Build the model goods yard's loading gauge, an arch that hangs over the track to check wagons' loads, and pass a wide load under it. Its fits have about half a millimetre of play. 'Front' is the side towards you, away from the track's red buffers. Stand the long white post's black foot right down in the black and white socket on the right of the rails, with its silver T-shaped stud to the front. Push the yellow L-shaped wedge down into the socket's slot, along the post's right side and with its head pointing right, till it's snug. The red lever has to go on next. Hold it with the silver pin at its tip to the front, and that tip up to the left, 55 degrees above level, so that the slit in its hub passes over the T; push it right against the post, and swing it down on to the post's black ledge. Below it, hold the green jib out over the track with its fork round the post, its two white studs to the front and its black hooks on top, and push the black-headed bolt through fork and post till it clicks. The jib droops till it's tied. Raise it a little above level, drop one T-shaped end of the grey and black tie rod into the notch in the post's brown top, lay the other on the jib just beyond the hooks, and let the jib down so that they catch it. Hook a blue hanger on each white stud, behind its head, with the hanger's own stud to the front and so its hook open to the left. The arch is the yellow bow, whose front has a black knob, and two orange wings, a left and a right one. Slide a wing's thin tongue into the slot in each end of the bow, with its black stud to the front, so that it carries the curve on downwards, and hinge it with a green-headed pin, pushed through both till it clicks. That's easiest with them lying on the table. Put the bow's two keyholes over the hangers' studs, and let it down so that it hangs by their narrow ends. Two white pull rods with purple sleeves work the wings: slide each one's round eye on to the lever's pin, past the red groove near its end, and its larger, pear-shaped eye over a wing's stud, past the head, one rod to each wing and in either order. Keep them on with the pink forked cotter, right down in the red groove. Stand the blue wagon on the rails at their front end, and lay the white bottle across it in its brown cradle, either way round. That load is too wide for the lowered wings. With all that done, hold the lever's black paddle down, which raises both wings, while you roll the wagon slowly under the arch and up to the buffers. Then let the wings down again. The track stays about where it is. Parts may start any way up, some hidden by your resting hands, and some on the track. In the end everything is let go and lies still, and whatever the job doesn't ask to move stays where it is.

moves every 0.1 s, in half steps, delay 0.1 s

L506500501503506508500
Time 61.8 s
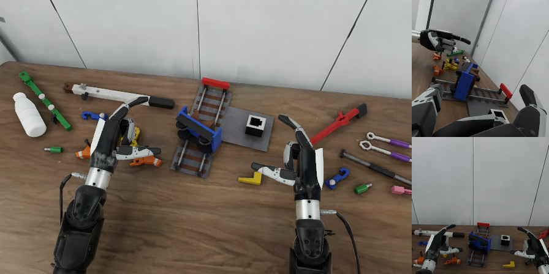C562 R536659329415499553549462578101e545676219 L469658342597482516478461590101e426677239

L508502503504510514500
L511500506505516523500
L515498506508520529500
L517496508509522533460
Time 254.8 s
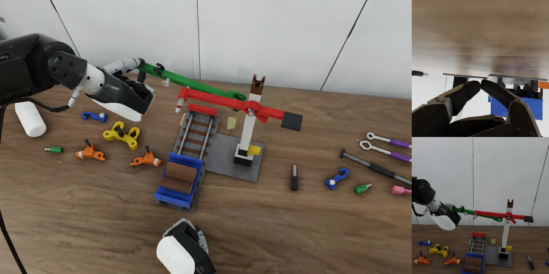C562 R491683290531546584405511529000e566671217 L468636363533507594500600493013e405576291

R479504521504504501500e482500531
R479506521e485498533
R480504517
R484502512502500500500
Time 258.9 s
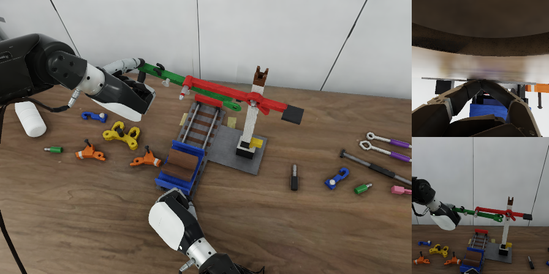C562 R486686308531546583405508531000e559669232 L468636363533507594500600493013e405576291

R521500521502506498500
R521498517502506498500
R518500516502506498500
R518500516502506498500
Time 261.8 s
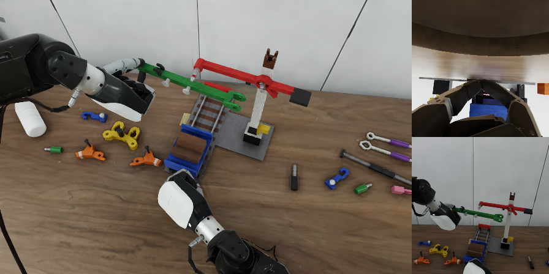C562 R490686319531546583405508532000e561665238 L468636363533507594500600493013e405576291

R528500526502506498500
R528500526501508496500
R530500528501508496500
R528500524502506498500
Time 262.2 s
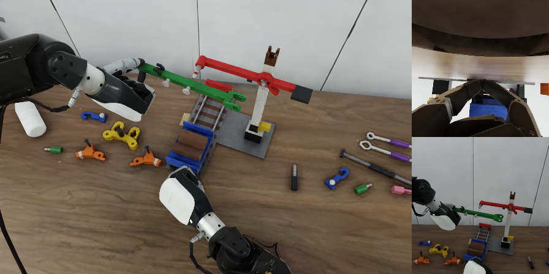C562 R491686321531546583405508532000e561665239 L468636363533507594500600493013e405576291

R528500524502506498500
R528500524502506498500
R528500524502508498500
R527500520501508496500
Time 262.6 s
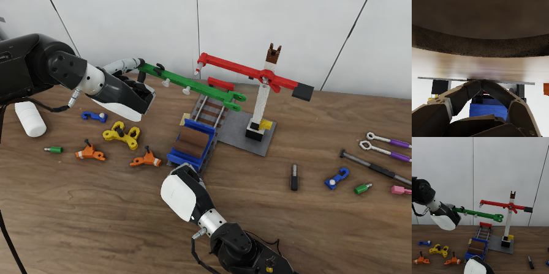C562 R492686322531545583405507531000e561664240 L468636363533507594500600493013e405576291

R525500517501508496500
R524500515500506498500
R524500515500506498500
R524500515501506496500
R522500515501506496500
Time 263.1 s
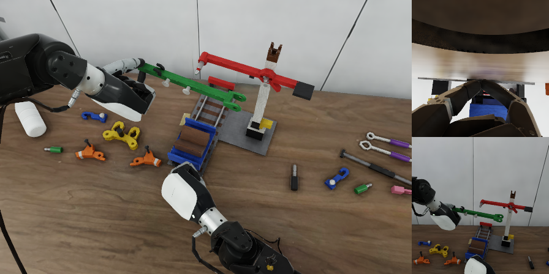C562 R492686323531546583405507531000e561664241 L468636363533507594500600493013e405576291

R524500515501506496500
R519498507501506496500
R514498500502506498500
R509494491502506498500
R501492482
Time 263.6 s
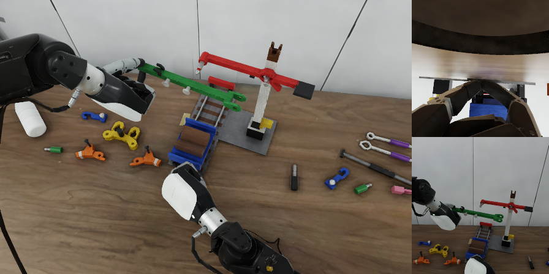C562 R493686323533545583406508533000e561664240 L468636363533507594500600493013e405576291

R494486473
R483480464
R478478463
R479478465498496502500
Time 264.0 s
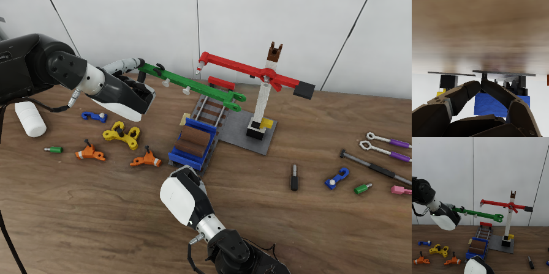C562 R492682318536544582407508536000e562665238 L468636363533507594500600493013e405576291

R507484463
R534488459498498500500
R563496461493500497533
R571496463493498497533
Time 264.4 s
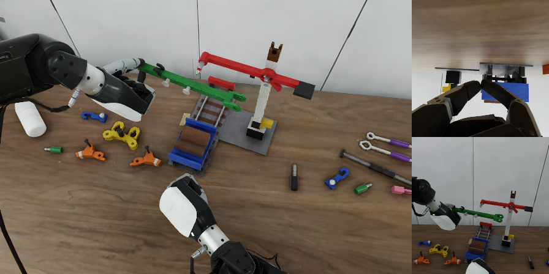C562 R494679312533546582406508534006e566665235 L468636363533507594500600493013e405576291

R566490470498500498519
R570490478498500500505
R570492482
R575490487500498498500
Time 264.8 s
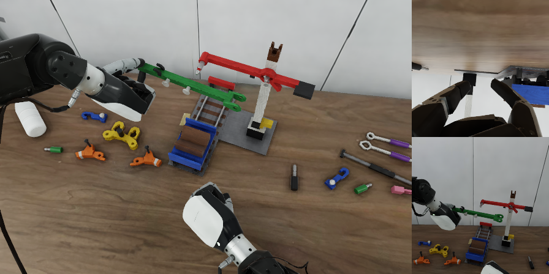C562 R509678306533548581406510533027e579660229 L468636363533507594500600493013e405576291

R578488493e567456474
R576488495500498500500
R572488498
R550490499
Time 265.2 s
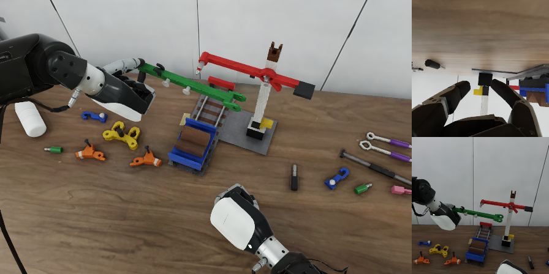C562 R522676305532549581406510532027e590653224 L468636363533507594500600493013e405576291

R540494498500498498500
R534494499
R536494501
R531494502
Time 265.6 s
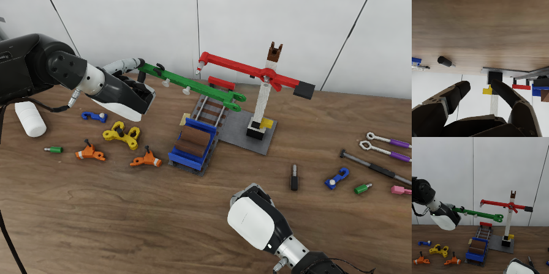C562 R529675305532549581405511531027e596648221 L468636363533507594500600493013e405576291

R524498501
R518498501
R516498500
R516498500500498502500
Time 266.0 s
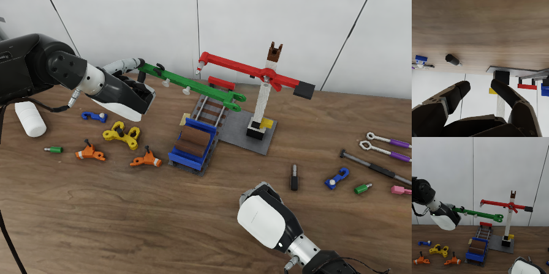C562 R533674305532549581405511531027e598645220 L468636363533507594500600493013e405576291

R516498500
R516498500
R508498499
hold
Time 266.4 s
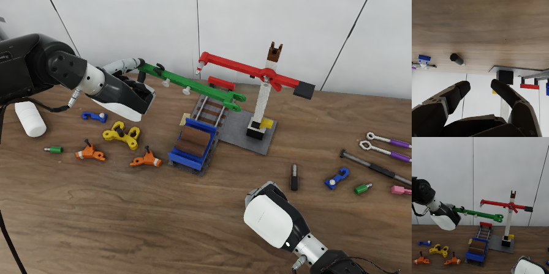C562 R536674306531549581405510530027e600644219 L468636363533507594500600493013e405576291

hold
hold
hold
hold
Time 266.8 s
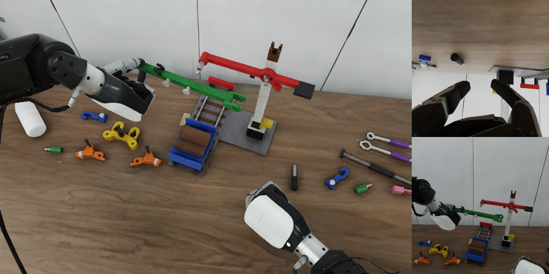C562 R536674305531549581405510530027e600643219 L468636363533507594500600493013e405576291

hold
R522504511502496500500
R544508522504494499500
R570516534504496497500
R576520537504496497500
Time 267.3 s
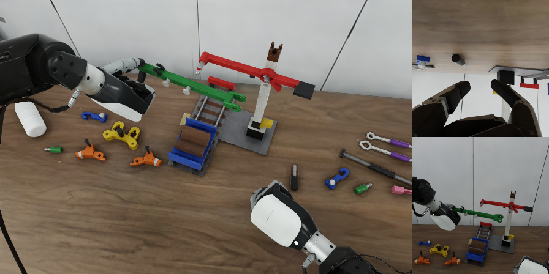C562 R540675307527549583404508526028e601642218 L468636363533507594500600493013e405576291

R561516530
R550520525500500498500
R538526523498496502500
R529530518e488518502
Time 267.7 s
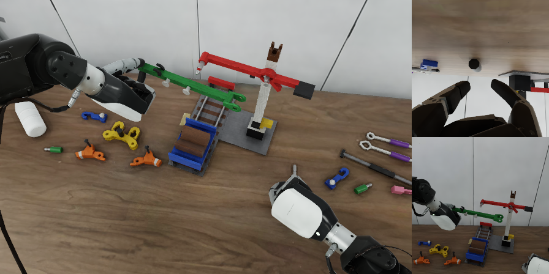C562 R550679312524548584403508523028e603640219 L468636363533507594500600493013e405576291

R516530510e483526496
R500526502
R495528497
R498522498
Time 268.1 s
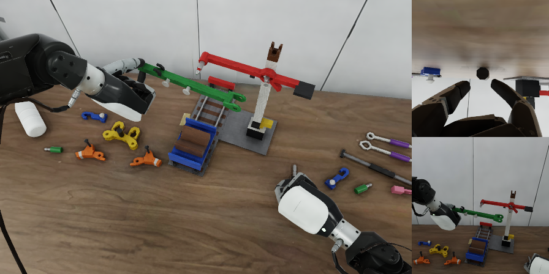C562 R554684314524548585403507524028e600643219 L468636363533507594500600493013e405576291

R498520498
R496518499
R495518497
R495514497498498498487e489516494
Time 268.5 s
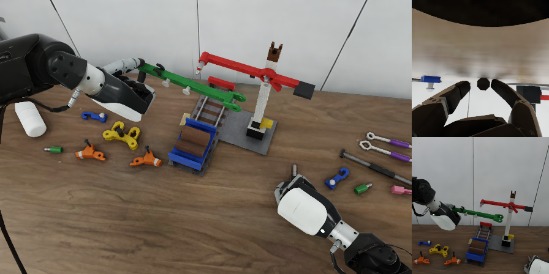C562 R554686314524548585403507524028e599644219 L468636363533507594500600493013e405576291

R495514495496498499487e491514493
R495512497496500501479
R497510496498500498485
R497510496498500498490
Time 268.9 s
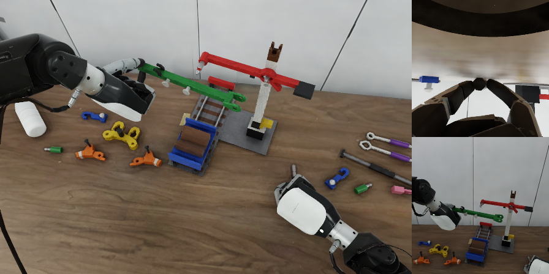C562 R554686314524547585403507523015e598646218 L468636363533507594500600493013e405576291

R497510496498500498490
R497510494498500500490
R497508494
R499498496
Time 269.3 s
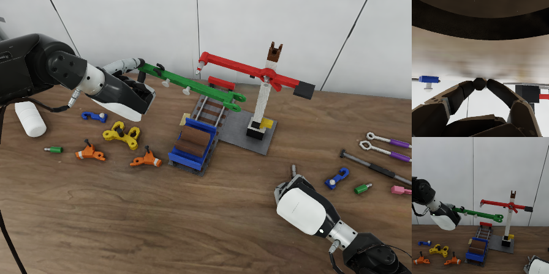C562 R553686314524547585403507523015e598646218 L468636363533507594500600493013e405576291

R499488496
R499472492
R500456488
R503444490
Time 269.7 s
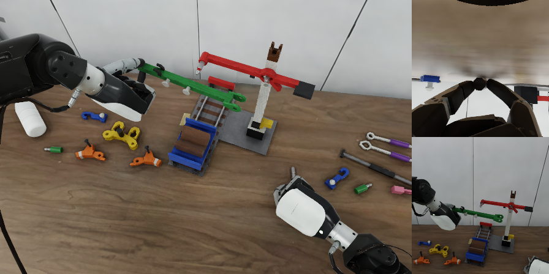C562 R553685313524549584403508523015e600644217 L468636363533507594500600493013e405576291

R503440492
R504456497
R503472504
R503484506
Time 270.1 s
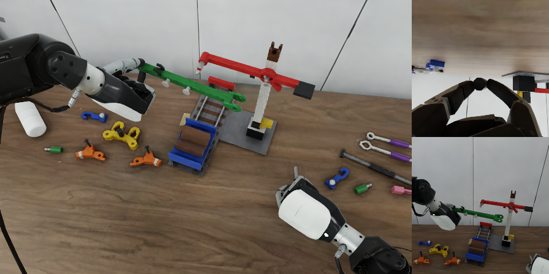C562 R552678310524549584403508522015e603641215 L468636363533507594500600493013e405576291

R503484506
R503484506
R505486507
R505488505
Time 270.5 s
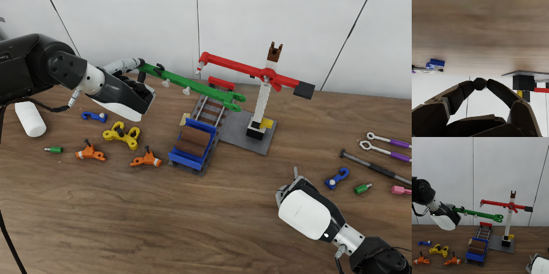C562 R553678310524549584403508523015e603641215 L468636363533507594500600493013e405576291

R503492504
R501494504
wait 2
R494480501497500508490
R490460501495502519490
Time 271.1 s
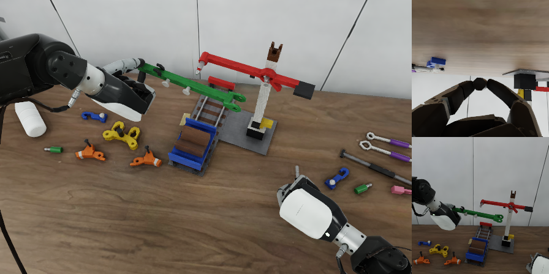C562 R553677310523549584403507523015e603640215 L468636363533507594500600493013e405576291

R489436506496502527490
R489428506497502533490
R487428506497500535490
R484432504495500535490
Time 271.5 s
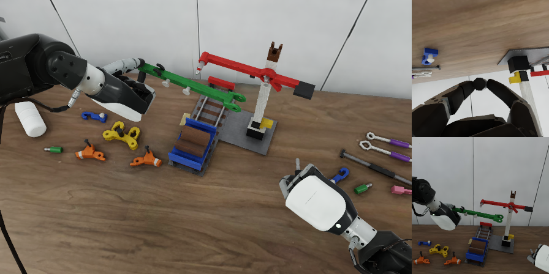C562 R551664312512558580405483526015e604638215 L468636363533507594500600493013e405576291

R482442503493500535490
R482448503495500535490
R484454504495502535490
R482458505493502537490
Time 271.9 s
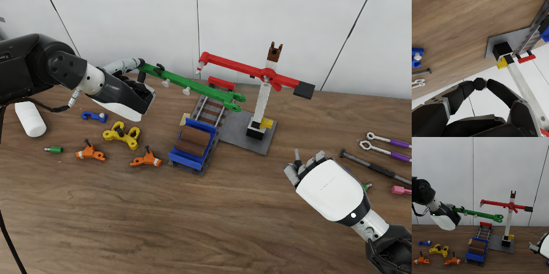C562 R549654313499563577412463529015e605637215 L468636363533507594500600493013e405576291

R480460503493500537490
R482462501493500535490
R482460501493502537490
R482460503493502537490
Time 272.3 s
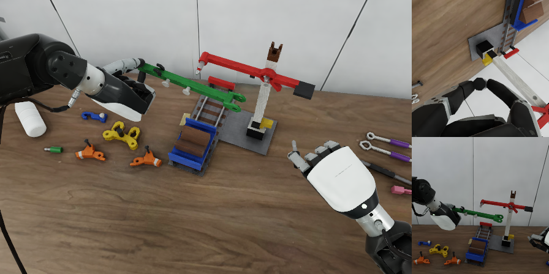C562 R547645314483565574425443533015e603639216 L468636363533507594500600493013e405576291

R482466505493502537490
R484468504493502537490
R484474504491504538490
R484482504491504538490
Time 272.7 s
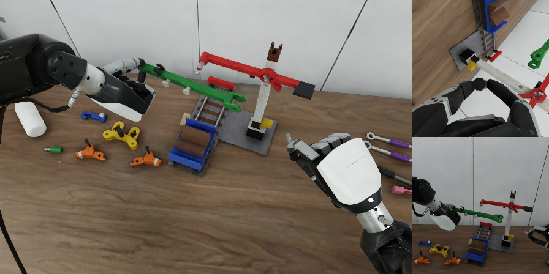C562 R544638314466562571443427537015e601643216 L468636363533507594500600493013e405576291

R482492503491504536490
R482500503493504535490
R484502502494502531490
R488504502494502527490
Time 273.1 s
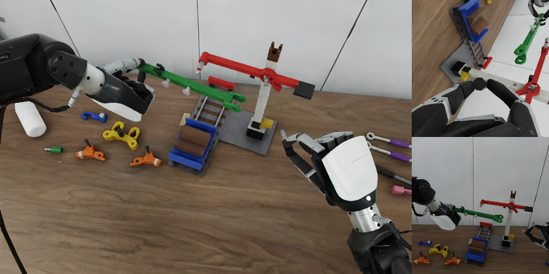C562 R541636315451556567465417543015e596649216 L468636363533507594500600493013e405576291

R496502503496502517490
R500502502499502506490
hold
hold
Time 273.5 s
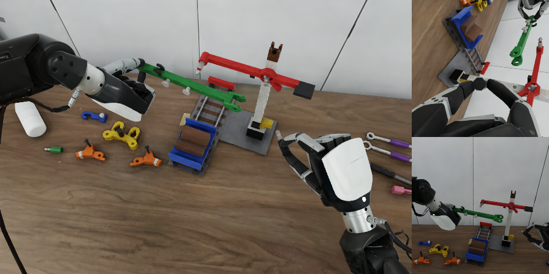C562 R540637315448554567471416545015e593652216 L468636363533507594500600493013e405576291

hold
L496500503500492500491
L491500505498482500491
L489500508498474500491
L491498509498472500491
L497498505498482500491e524476501
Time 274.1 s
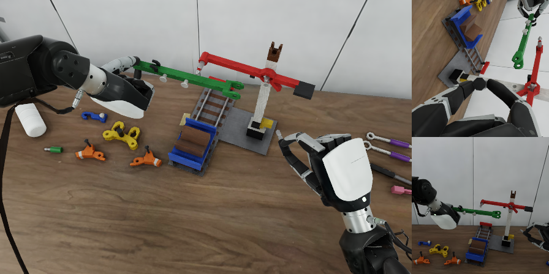C562 R540637315448553567471415545015e593652216 L465637366519508598501600491013e406575292

L508498501498488500491e530470500
L512494500501488504491
L516494498503490504491
L519496493
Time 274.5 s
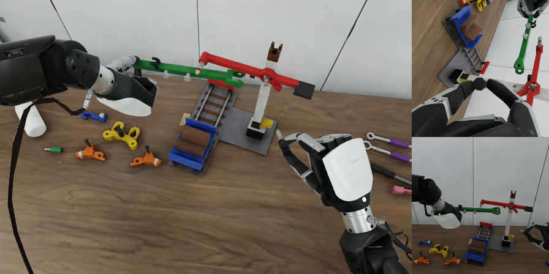C562 R540637315448553567471415545015e593652216 L465637366507509599502600491013e411571292

L519500491e530474498
L515500494e532470495
L510494499
L504494499
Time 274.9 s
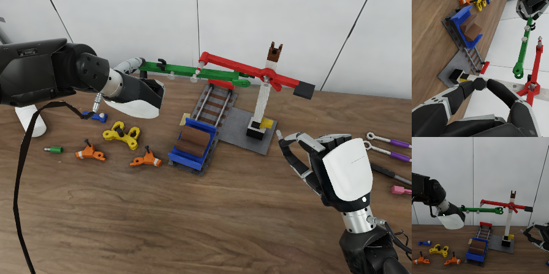C562 R540637315448553567471415545015e593652216 L468637365506509599502600491013e415568292

L504498499
hold
hold
hold
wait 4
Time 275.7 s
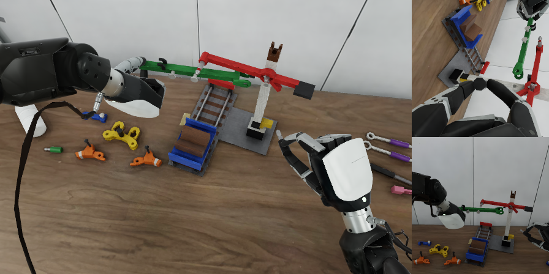C562 R540637315448553567471415545015e593652216 L468636365506509599502600491013e416567292

L504498497
L508498497498500500491
L511498494
L511500494498498500491e532476495
L509498495e536472495
L510492499
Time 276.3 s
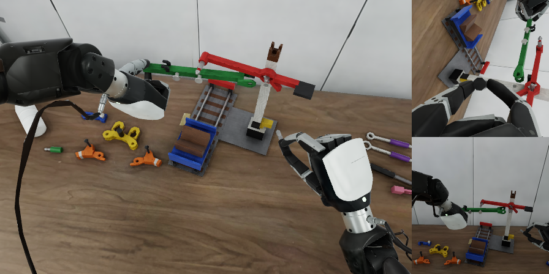C562 R540637315448553567471415545015e593652216 L471637363506511599503599489013e419565291

L504494501
hold
hold
hold
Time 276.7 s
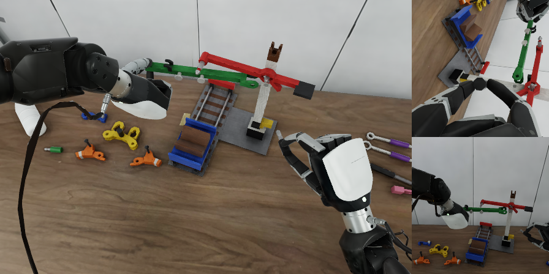C562 R540637315448553567471415545015e593652216 L472636364506510599502599490013e422563291

hold
L502500500
L504500499
L506500497498498500491
L506500497e524486497
L508498497e525484494
L506494501
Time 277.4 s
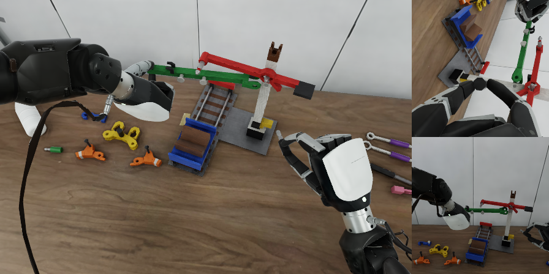C562 R540637315448553567471415545015e593652216 L473637363505512599503599488013e423563291

L507496503500500502491
L505500503
L505500505
L503502506
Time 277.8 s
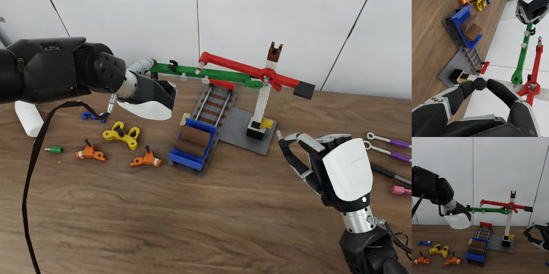C562 R540637315448553567471415545015e593652216 L474636363505511599502599489013e426562291

L503502510498504500491
L506502513498506500491
L502502512
L504502512502504502491
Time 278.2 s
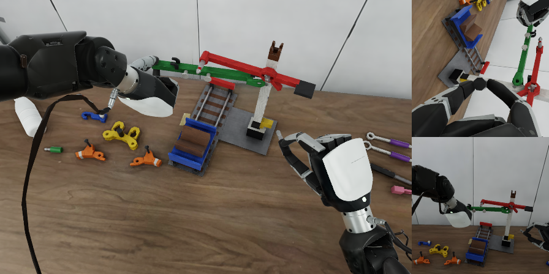C562 R540637315448553567471415545015e593652216 L475636365507512599502599488013e427562291

L506500513502508502491
L506500511500506500491
L506504511500506500491
L506504513500508500491
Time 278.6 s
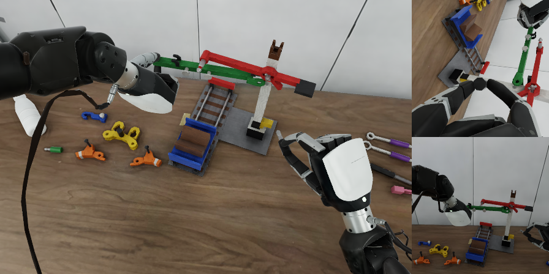C562 R540637315448553567471415545015e593652216 L476635367511511599501599489013e427564292

L505504509500506500491
L507504509500506500491
L508502511500508502491
L507504509500506502491
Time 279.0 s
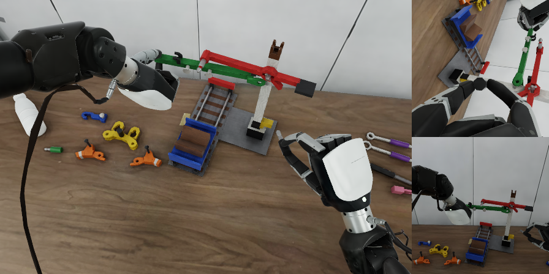C562 R540637315448553567471415545015e593652216 L477635369515511598501599489013e428566293

L511504508500506500491
L513504508500508500491
L500500500500500500491
L500500500500500500491
